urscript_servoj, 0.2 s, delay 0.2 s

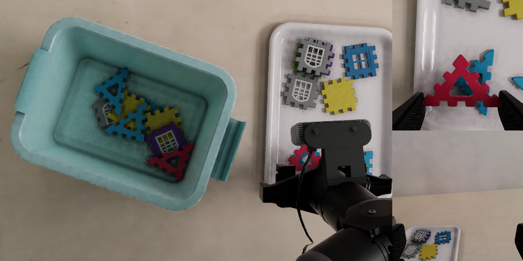R joints -3 -1 0 5 12 2, 188 -281 225, 99 11 -12, 9 -99 -12, 100. L joints -67 132 -102 18 62 -77, 250 -96 43, 26 6 -96, 9 -100 -4, 67. Camera 264 103 729, 5 -6 -100, 3 -100 7
servoj([-0.0548, -0.0163, 0.0015, 0.0896, 0.2056, 0.0266]) # right
rq_move(0) # right
servoj([-1.1736, 2.2986, -1.7719, 0.3080, 1.0777, -1.3477]) # left
rq_move(85) # left

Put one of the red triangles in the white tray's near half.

servoj([-1.1889, 2.3381, -1.7966, 0.3299, 1.0521, -1.3741]) # left
rq_move(102) # left
